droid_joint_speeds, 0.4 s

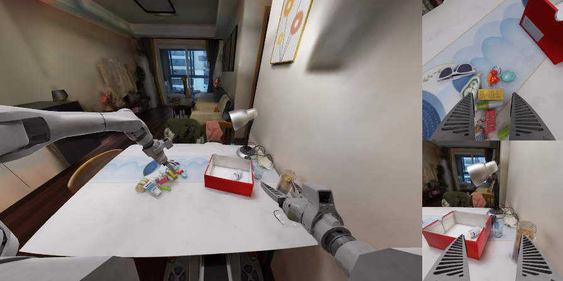R joints -143 5 9 -167 4 -25 6, 216 -265 205, 93 -2 -36, -1 -100 1, 119. L joints -21 60 105 -90 -65 53 -26, 450 265 75, 24 -24 -94, -72 -69 0, 84. Base. Camera -117 26 614, 86 -2 -50, -2 -100 1

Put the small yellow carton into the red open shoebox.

[0.00, 0.00, 0.00, 0.00, 0.00, 0.00, 0.00, 0.01, 0.02, 0.01, 0.02, 0.04, 0.05, -0.06, -0.05, 0.29, 0.000, 0.000, 0.000]
